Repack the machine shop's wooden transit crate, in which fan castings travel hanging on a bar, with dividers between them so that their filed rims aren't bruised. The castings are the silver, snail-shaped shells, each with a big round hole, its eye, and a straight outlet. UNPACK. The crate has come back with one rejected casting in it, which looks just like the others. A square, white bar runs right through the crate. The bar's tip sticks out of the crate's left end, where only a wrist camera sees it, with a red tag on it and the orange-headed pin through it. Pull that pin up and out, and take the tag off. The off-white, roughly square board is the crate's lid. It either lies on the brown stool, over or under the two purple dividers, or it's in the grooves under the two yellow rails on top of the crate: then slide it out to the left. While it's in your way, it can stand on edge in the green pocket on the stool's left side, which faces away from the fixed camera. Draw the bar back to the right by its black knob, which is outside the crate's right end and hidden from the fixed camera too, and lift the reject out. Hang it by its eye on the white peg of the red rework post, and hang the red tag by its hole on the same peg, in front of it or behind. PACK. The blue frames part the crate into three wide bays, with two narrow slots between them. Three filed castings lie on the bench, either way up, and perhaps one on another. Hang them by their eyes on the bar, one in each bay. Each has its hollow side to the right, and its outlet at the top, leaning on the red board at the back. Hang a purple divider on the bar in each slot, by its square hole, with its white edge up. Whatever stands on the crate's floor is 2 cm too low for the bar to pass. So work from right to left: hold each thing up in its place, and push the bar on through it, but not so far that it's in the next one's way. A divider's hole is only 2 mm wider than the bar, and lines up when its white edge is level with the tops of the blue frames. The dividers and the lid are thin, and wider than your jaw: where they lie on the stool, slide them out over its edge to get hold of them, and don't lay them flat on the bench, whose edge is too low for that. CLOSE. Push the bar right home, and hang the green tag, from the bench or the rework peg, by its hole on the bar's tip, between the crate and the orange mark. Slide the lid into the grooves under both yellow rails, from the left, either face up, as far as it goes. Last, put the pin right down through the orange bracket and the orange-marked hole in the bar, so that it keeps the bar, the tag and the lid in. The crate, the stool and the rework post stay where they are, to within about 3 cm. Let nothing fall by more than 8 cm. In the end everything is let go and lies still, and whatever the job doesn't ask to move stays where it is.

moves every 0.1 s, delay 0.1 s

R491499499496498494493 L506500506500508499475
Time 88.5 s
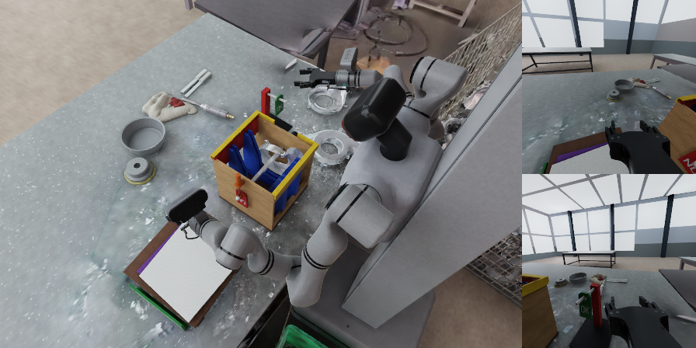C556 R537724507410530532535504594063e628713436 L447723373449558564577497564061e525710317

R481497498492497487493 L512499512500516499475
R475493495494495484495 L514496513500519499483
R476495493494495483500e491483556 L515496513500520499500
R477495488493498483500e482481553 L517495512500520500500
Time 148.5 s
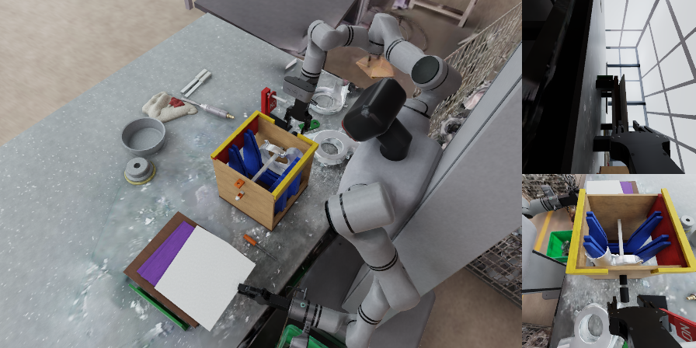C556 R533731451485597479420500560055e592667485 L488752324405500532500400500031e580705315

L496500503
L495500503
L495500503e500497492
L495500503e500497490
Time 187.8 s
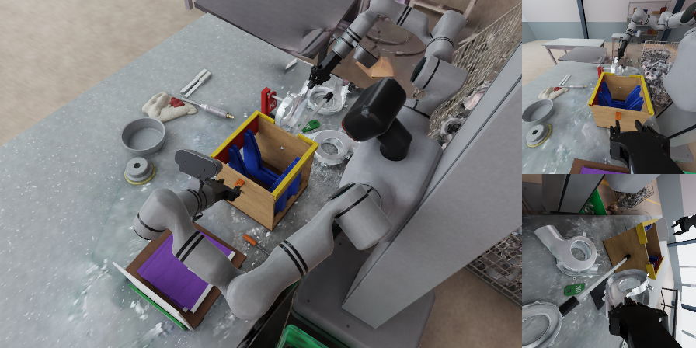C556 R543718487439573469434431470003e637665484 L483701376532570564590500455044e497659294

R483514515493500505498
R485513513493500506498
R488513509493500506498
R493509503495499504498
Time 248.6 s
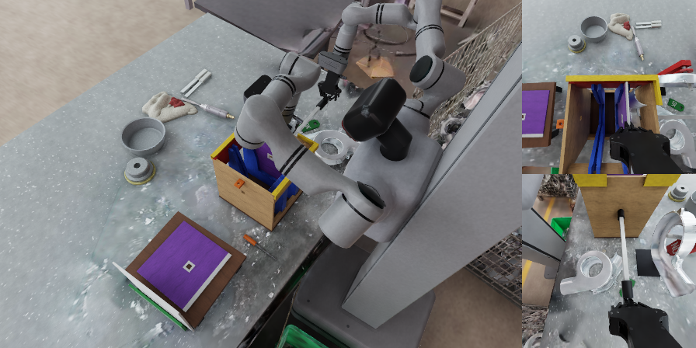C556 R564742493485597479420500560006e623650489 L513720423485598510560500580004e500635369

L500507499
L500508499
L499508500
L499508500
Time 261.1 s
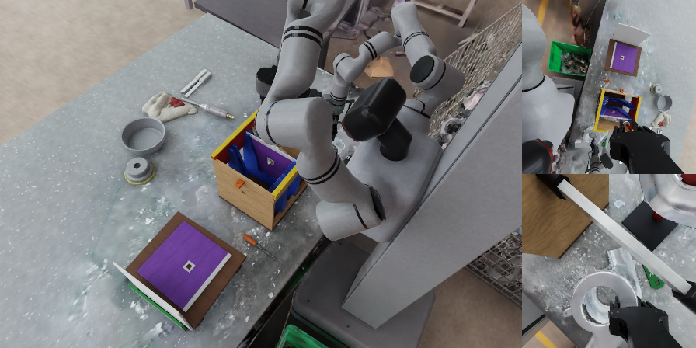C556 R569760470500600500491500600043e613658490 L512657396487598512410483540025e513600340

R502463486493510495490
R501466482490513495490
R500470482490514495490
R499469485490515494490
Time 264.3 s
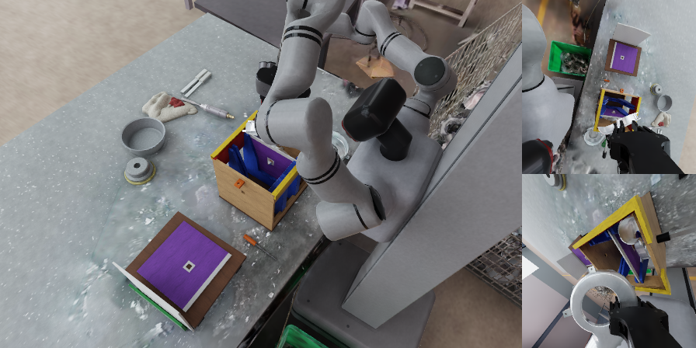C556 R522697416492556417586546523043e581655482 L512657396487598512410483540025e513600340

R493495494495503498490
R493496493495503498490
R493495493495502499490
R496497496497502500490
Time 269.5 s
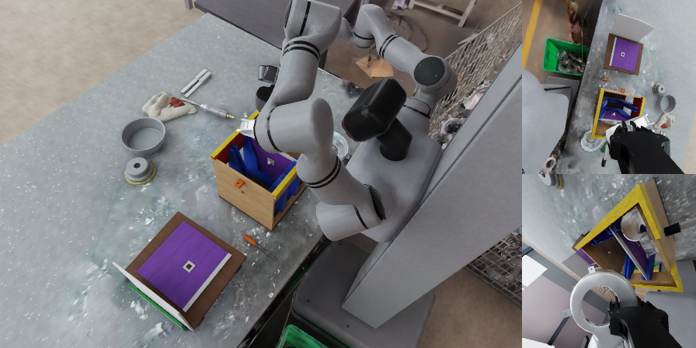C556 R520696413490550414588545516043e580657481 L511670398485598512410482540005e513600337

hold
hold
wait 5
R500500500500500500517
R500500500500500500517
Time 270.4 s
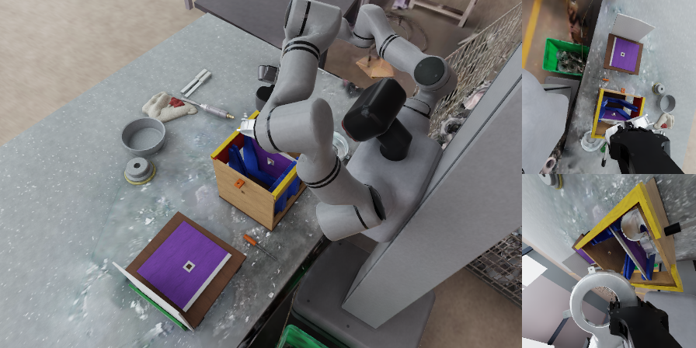C556 R519695413490550414588545516049e580657481 L511670398485598512410482540005e513600337

R500500500500500500516
R502503501
R502503501
R502502501
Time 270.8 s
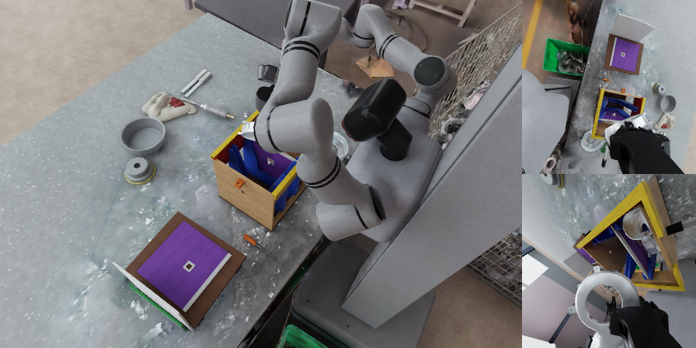C556 R519695413490550414588545515059e580656481 L511670398485598512410482540004e513600337

R502502501
R503495514
R505488527501499500500
R505484531
R513494528504494506500
R520505528507490510500
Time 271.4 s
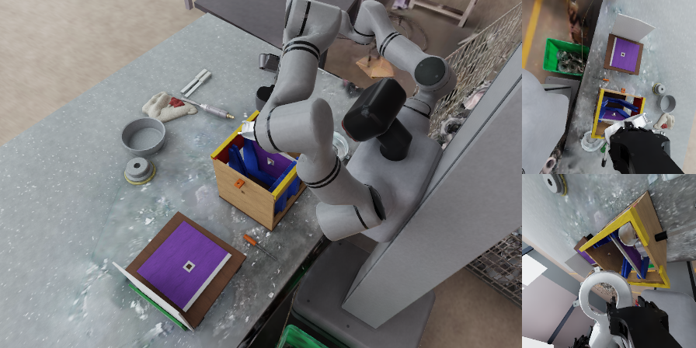C556 R522691424491551415585548520059e580654481 L511670398485598512410482540004e513600338

R514506518505494506500
R513509516505494506500 L500500500497517502497
R518514518508490510500 L500500500495534504497
R521517522509488511500 L500500500494539505497
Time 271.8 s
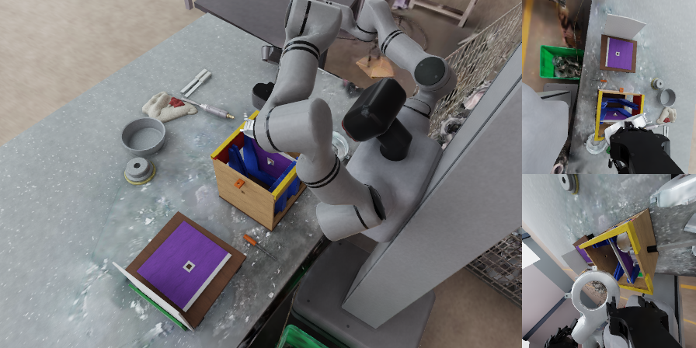C556 R529695431495558419575556535059e583652483 L511670398485598512424481562004e512601338

R520517522509488511500 L499501499494539505497
R518517521509489511500 L500501499493539505497
R518517521509488511500 L499501498493539505497
R515518522510488510500 L500501499494540505497
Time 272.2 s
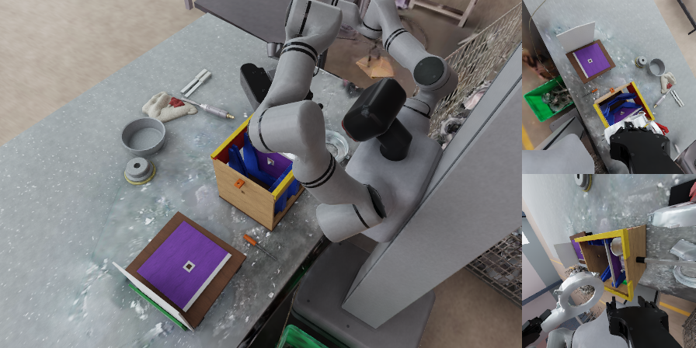C556 R536702439498567426556562555059e587652485 L511670398485598512475484595004e509603339

R515518522510488510500 L500501499494539505497e489510506
R515517522509488510500 L500501499493539505497e489511508
R514518524509488510500 L499502498493539504497
R515518526509487509500 L499501499493539504497
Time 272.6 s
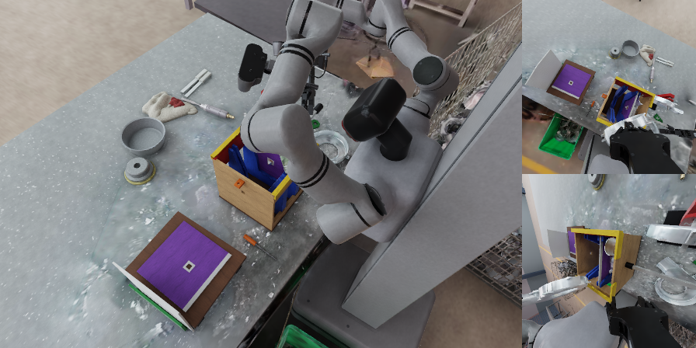C556 R542709448500576435534561572059e592651487 L511670398485598513535493594004e506606341

R516518527510487509500 L500500499494539505497
R519517528509488508500 L500501499494538505497
R519516530508488508500 L500501498494537505497
R513511521506493504500 L500501499496522503497
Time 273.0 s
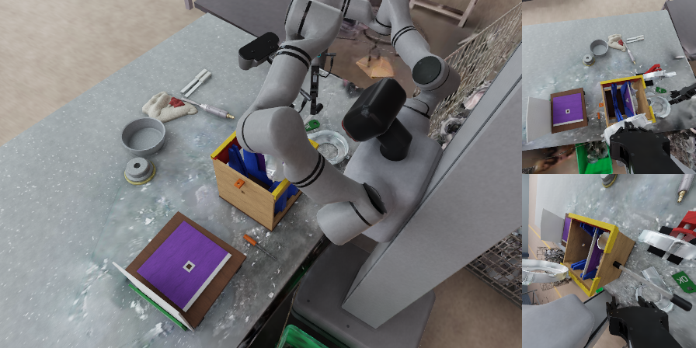C556 R549716459501584445510554583059e597651488 L511670398485598513580505559004e504608343

R513510519505493504500 L500501499496520502497
R515511521505490506500 L500500499495526503497
R516511523506492504500 L500500499496524503497
R509505513503496502500 L500500499498513501497
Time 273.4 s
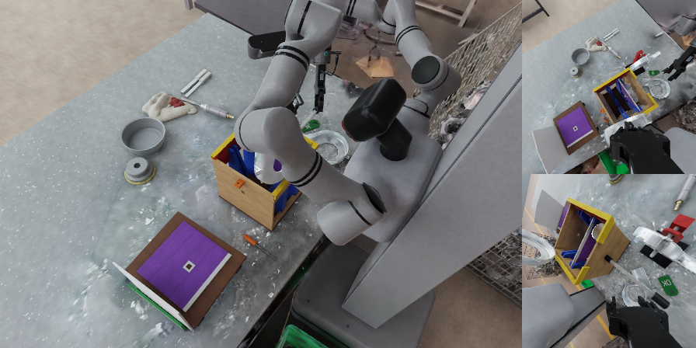C556 R554720466501587451496549587059e602651489 L511670398485598513595511530004e503609344

R507504510502497502500 L500501498498510501497
R508505511503496503500 L500501499497512502497
R509505512503496502500 L500501499498512502497
R508504510502497502500e506504501 L500500499498510501497e503496496
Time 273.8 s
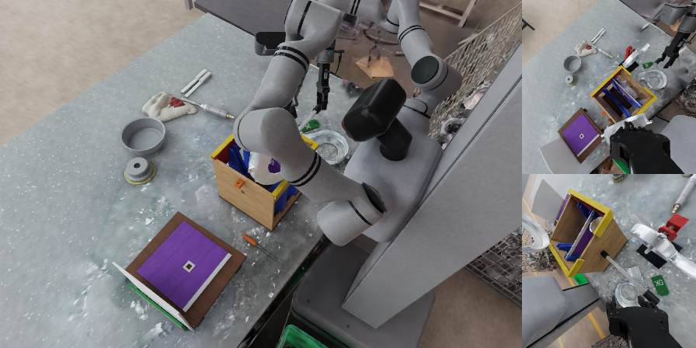C556 R556722470501589454489546588059e605652490 L511670398485598513598513514004e503610345

R507504508502498501500 L500500499498508501497e503495495
R507504506502497500500 L501498500500506501497
R505503505501497501500 L501499500500506500497
R505503506501498501500 L500499499499506500497
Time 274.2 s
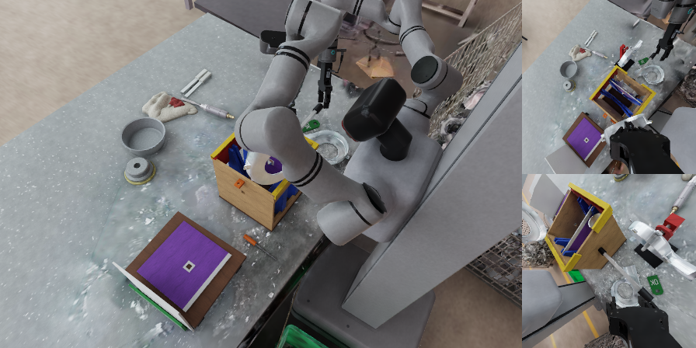C556 R558723473501590456485543589059e606652490 L511670398485598513599515503004e504609344

R506503507502498501500 L500500499499506501497
R504502505 L500500499499505501497
R502501503
hold
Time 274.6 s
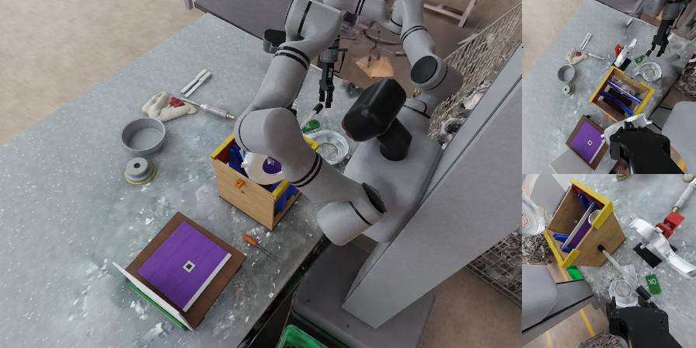C556 R559724474501590457483542589059e608652490 L511670398485598513599516497004e503609344

hold
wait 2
R509505512503494503500 L500500500497515502497
R517511523505488506500 L500500500495531504497
R515510520504492504500 L500501500496523503497
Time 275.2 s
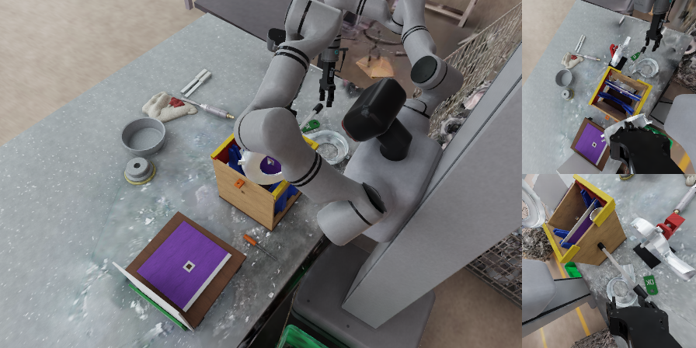C556 R562726479500592461472538588059e610652490 L511670398485598513595518473004e503610345

R513510518505492505500 L500501499496524503497
R513512521506487508500 L500500499495535504497
R514514522507485508500 L500501499494539505497
R509514518506486508500 L499501499493539505497
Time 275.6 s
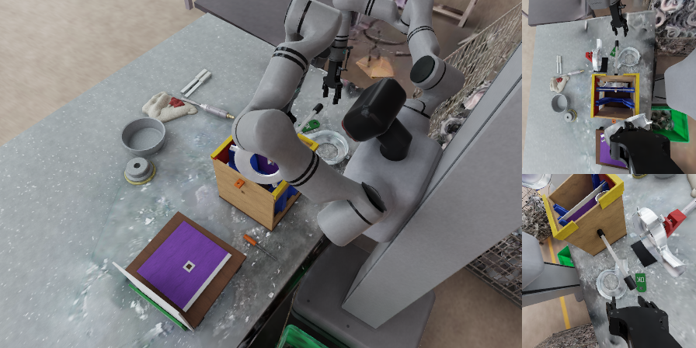C556 R567731487497595468453527584059e617653490 L511670398485598513571520433004e501612345

R503513513506486508500 L496498508501524497497e495503492
R500514510506485508500 L493495516508508488497e490506482
R494513505506484509500 L490493519511501484497
R491514502506485509500 L491494519510502484497
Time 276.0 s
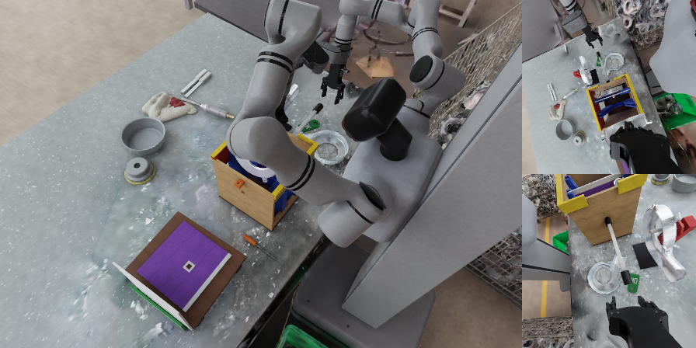C556 R567736491491597475433513573059e621655490 L509668403500598522555518418004e498615343

R487514498505485509500 L490494519510502484497
R485514497505485509500 L491494519510502483497
R490508497502491505500 L492494520510502483497
R497503498 L493494520510503484497
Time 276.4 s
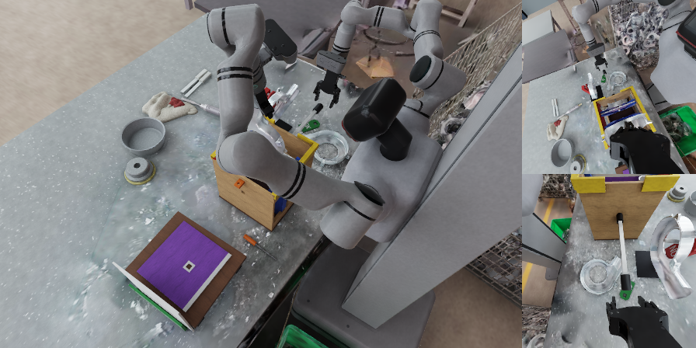C556 R562740491485597479419500559059e623658489 L505665411523591535556517419004e494621341

L498511515505502490497
L503529509500500496497
L505536507
L503535508497500500497
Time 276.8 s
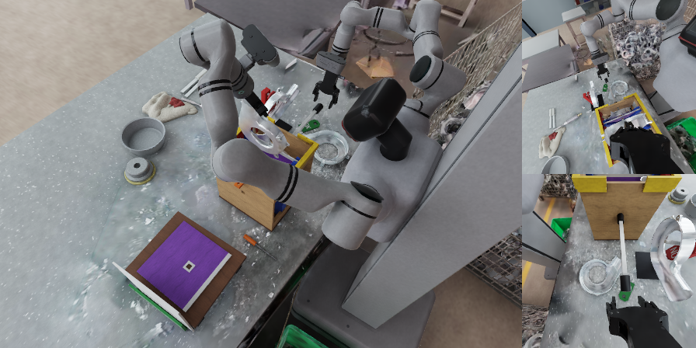C556 R562740491485597479419500559059e623658489 L505674416531587538555516418004e491628342

L503535510494500501497
L505529510494500501497
L505529509495500500497
L503532508495500500497
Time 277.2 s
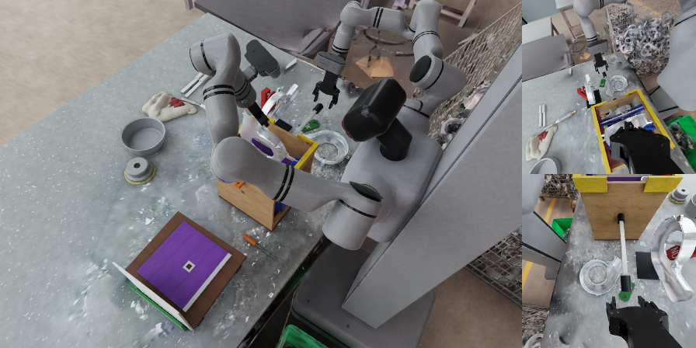C556 R562741491485597479419500559059e623659489 L506688419530591530556509418004e490634347

L502528506495500500497
L501528504497500499497
L499532504498501498497
L499529502497500497497e498521508
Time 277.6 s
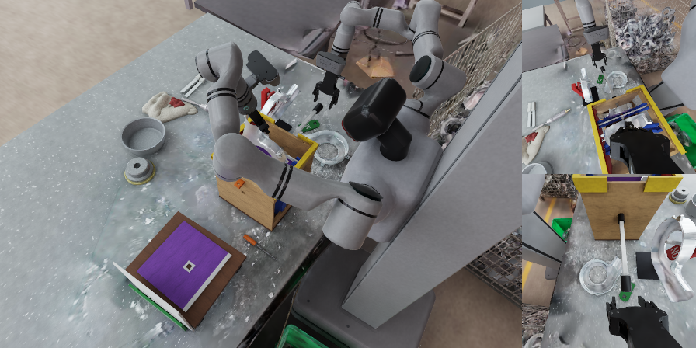C556 R562741491485597479419500559059e623659489 L505700421531592526555504417004e489640351

L499528503497499497497e499522508
L500529503498500497497
L499529501498500497497
L500516501
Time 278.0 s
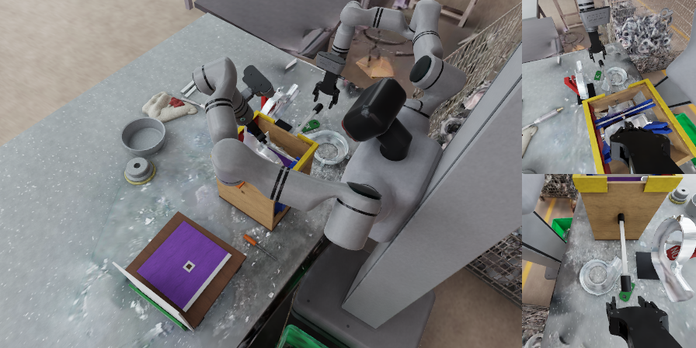C556 R562741491485597479419500559059e623659489 L504710421534591523556500417004e489646353

L501512501
L500513502500500499497
L500515501499500498497
L500512501
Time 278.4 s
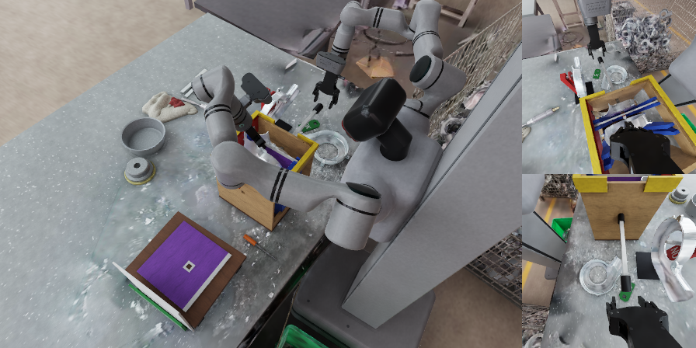C556 R562741491485597479419500559059e623659489 L504715422536591522556498417004e489649353

L500509501
L500507501
L500507501499500499497
L500507501
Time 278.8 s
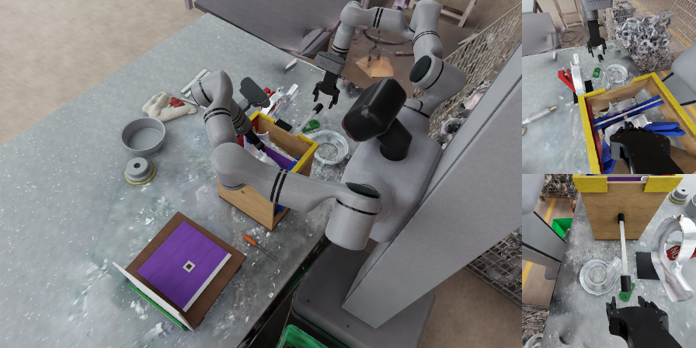C556 R562741491485597479419500559059e623659489 L504719422536590522556497417004e489651354

L501506501
L501504501
L500502501
hold
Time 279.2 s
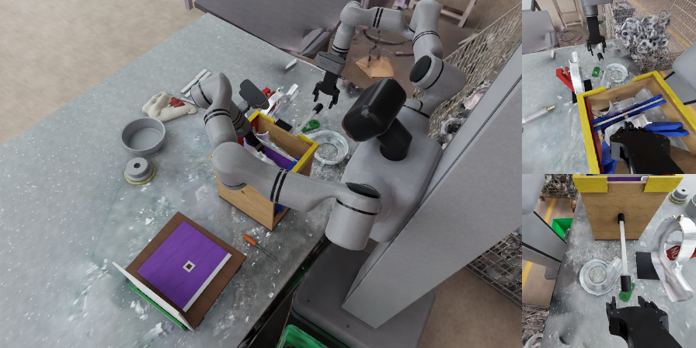C556 R562741491485597479419500559059e623659489 L504721422537591521556497417004e489652355

hold
hold
R500500500500500500460
R500500500500500500460
R500500500500500500460
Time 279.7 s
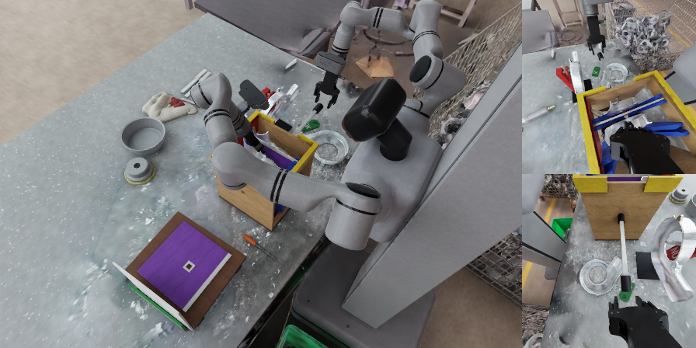C556 R562741491485597479419500559029e623659489 L504721422537591521556497417004e489652355

R500500500500500500479
R500500500500500500491
hold
hold
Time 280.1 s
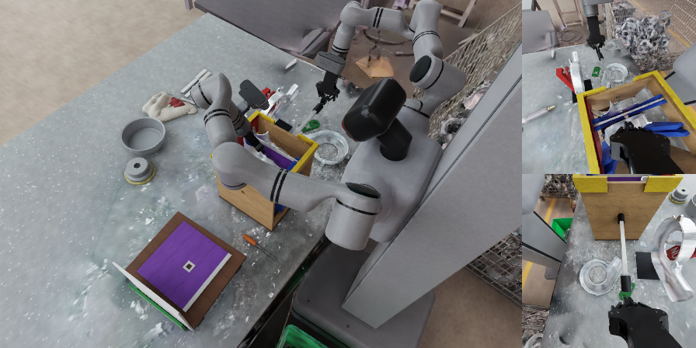C556 R562741491485597479419500559006e623659489 L504721422537590521556497417004e489652355

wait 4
R497502496
R494504491
R488503484
R484501481
